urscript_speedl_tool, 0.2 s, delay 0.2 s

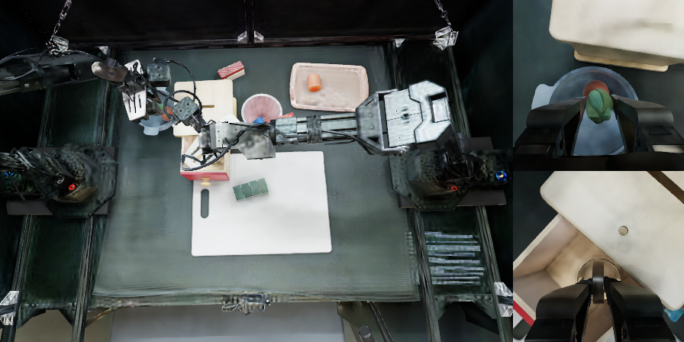R -121 707 244, -23 94 25, 72 0 70, 10. L -269 723 368, 34 94 6, 19 -1 -98, 28. Camera 793, -1 97 25, 100 1 0

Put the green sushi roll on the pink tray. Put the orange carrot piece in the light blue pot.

speedl(in_tool([0.002, 0.005, 0.001, 0.00, 0.00, 0.00]), a=5) # right
rq_move(158) # right
speedl(in_tool([0.003, -0.002, -0.001, 0.00, 0.00, -0.01]), a=5) # left
rq_move(86) # left
